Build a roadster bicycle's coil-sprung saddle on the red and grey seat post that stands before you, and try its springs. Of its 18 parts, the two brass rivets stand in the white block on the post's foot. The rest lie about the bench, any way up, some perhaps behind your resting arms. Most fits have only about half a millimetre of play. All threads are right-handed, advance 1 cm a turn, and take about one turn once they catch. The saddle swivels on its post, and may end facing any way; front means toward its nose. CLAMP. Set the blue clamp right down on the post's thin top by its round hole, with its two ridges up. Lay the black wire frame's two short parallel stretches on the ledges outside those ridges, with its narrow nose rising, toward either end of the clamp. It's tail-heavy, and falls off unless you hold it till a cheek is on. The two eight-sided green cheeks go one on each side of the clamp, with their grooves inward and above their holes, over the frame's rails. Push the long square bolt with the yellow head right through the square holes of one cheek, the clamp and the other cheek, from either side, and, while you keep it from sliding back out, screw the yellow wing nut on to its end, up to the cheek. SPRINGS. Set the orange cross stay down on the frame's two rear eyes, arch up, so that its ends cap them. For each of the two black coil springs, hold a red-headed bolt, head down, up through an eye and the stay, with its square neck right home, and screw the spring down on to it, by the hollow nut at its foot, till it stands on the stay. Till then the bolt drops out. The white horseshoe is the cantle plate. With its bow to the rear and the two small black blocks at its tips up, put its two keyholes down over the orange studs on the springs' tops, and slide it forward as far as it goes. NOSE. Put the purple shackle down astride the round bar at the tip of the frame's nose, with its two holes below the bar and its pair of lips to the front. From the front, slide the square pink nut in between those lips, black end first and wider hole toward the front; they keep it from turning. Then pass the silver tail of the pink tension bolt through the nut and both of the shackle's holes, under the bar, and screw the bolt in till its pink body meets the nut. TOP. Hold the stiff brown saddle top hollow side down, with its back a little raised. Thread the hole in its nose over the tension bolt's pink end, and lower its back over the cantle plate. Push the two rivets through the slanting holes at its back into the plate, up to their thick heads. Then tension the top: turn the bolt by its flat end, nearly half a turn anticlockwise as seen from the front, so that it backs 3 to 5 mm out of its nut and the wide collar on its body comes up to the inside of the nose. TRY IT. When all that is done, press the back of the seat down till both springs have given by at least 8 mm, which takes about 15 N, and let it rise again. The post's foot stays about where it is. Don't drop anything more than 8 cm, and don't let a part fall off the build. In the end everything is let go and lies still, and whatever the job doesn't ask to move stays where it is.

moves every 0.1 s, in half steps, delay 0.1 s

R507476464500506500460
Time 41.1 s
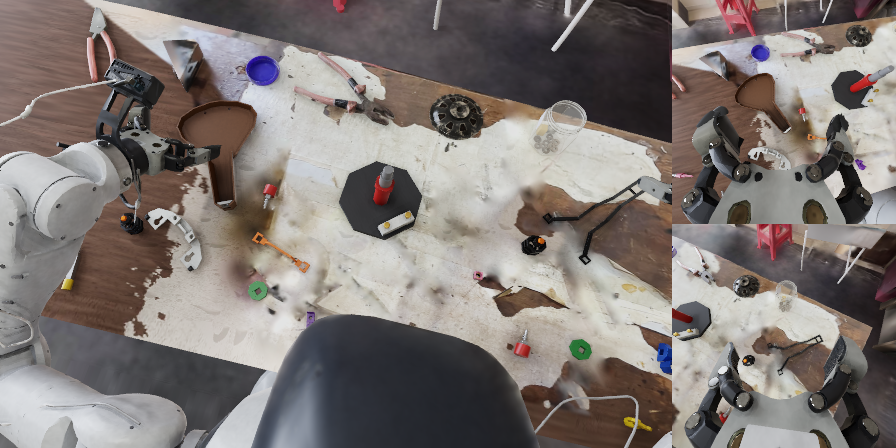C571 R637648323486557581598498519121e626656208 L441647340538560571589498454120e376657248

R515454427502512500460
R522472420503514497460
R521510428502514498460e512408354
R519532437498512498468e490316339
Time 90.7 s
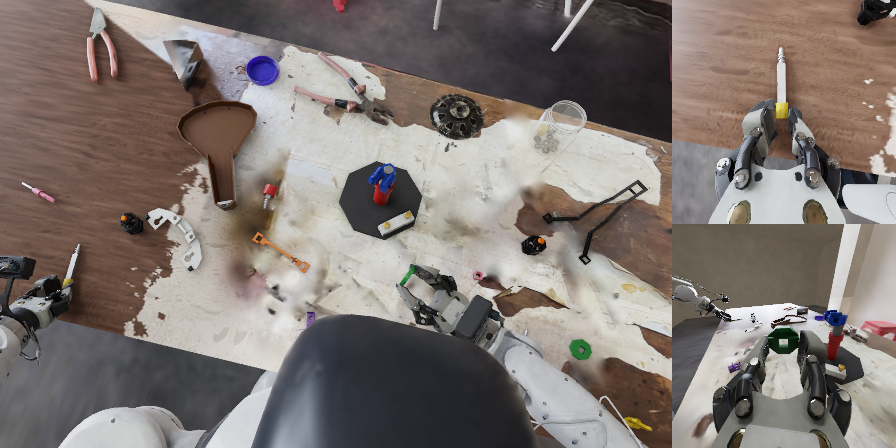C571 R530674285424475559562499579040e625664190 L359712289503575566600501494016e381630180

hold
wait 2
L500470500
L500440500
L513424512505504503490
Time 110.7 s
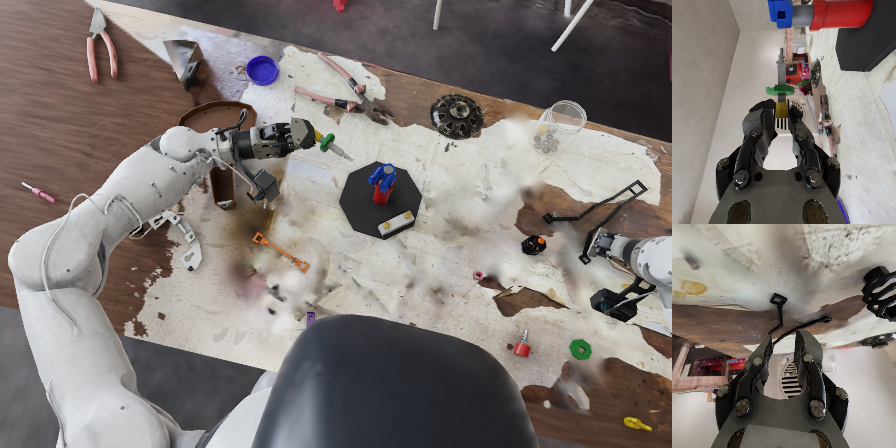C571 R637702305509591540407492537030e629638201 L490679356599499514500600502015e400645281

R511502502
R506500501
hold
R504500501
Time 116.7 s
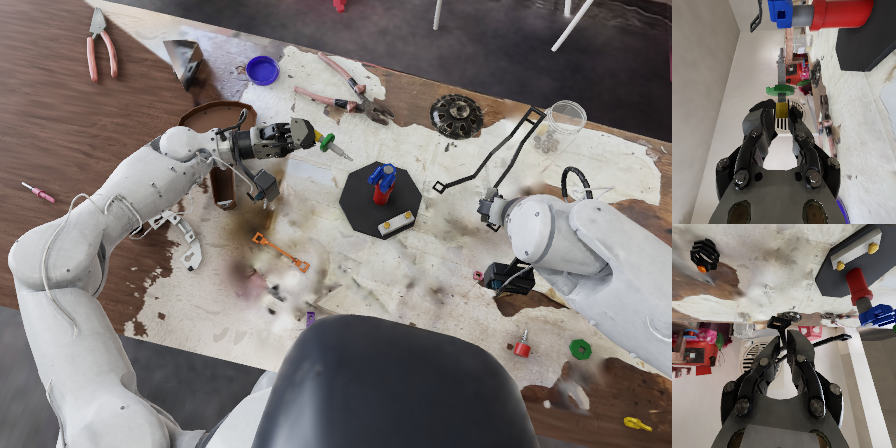C571 R567665313505587549401498514008e614604221 L490679356599499514500600502015e400645281

R455500501
R451502502
R437502503500496500492e461474529
R423500504502492500492e449466531
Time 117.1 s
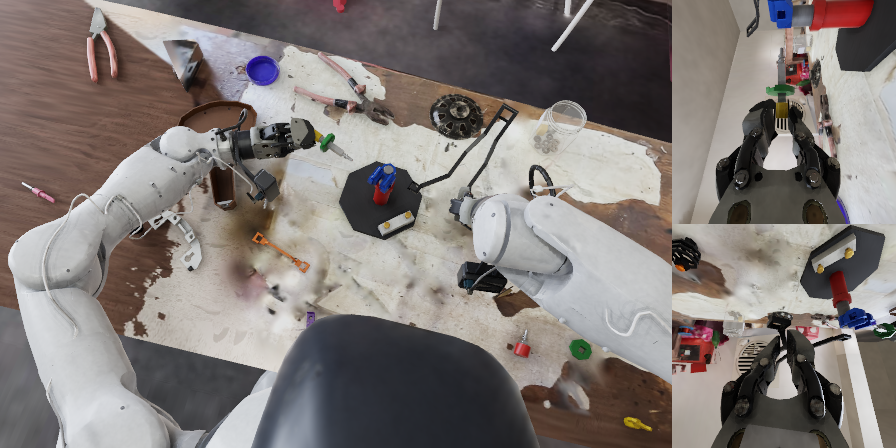C571 R553666314504587549401499511008e608600228 L490679356599499514500600502015e400645281

R458498505
R458500505
R440500507500498498492e453476527
R423502504500494498492e439468530
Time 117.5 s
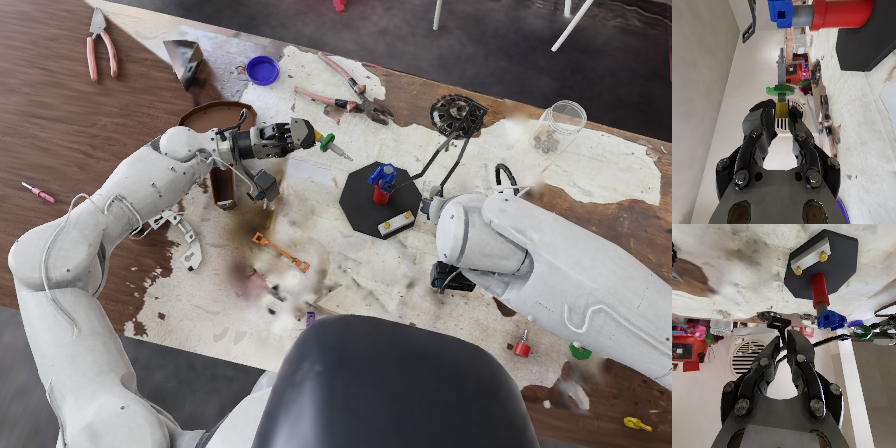C571 R542666314504587550400499508008e600596233 L490679356599499514500600502015e400645281

R456498505
R456500505502496498492
R446502507
R442504504502496500492e443474512
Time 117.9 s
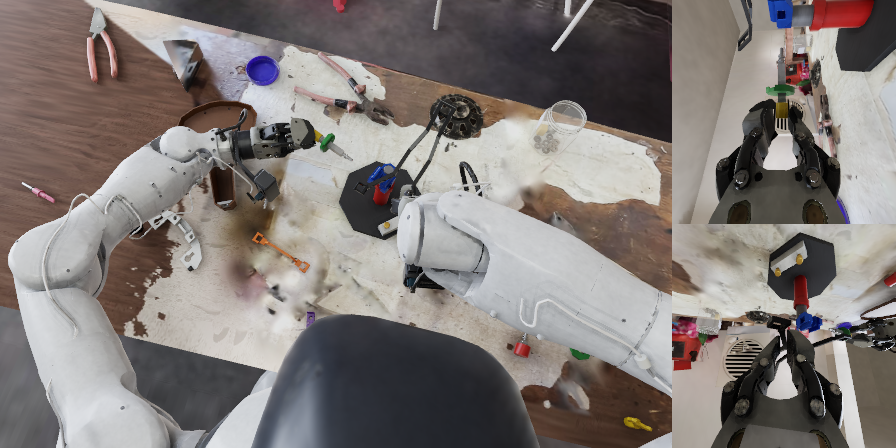C571 R533666315504586551400501506008e592592237 L490679356599499514500600502015e400645281

R456500505e447472503
R477496505
R487508505502498498492
R491518504e475486497
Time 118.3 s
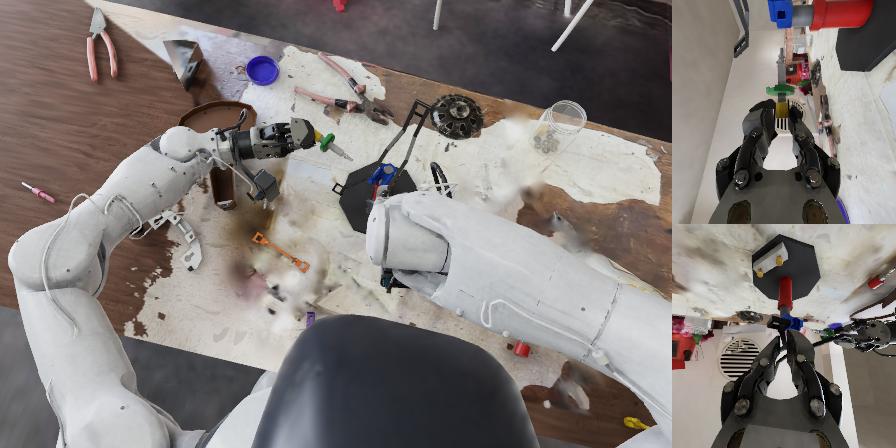C571 R525666316503586552400501504008e583588238 L490679356599499514500600502015e400645281

R492522500e470482494
R498514502
R496512501
R494514501e474484493
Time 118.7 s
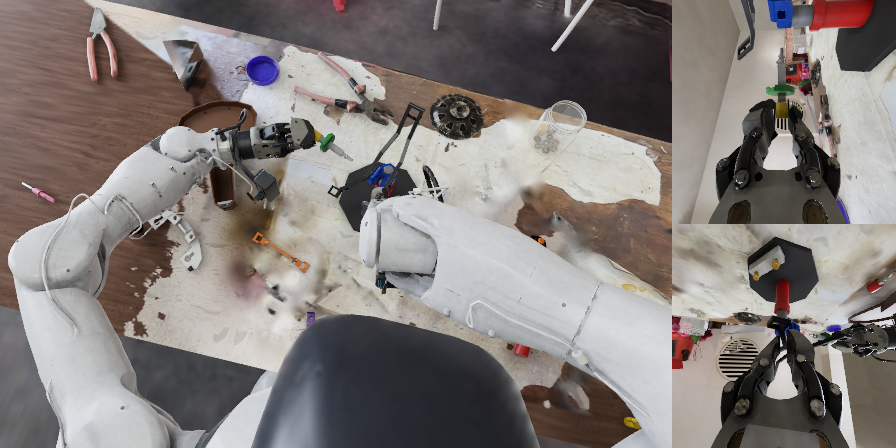C571 R523670316503585552400502503008e579586238 L490679356599499514500600502015e400645281

R494516499e465478489
R501510504
R502504502
Re492494493
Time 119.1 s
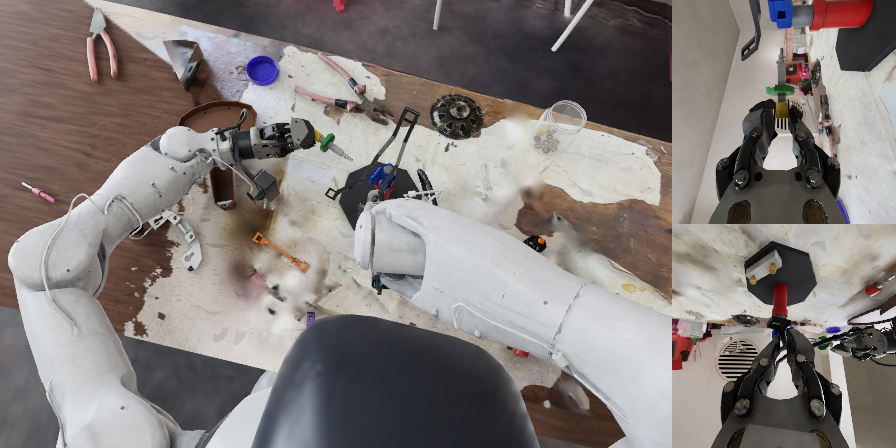C571 R522672316503585552400502503008e575584238 L490679356599499514500600502015e400645281

Re492494493
hold
hold
hold
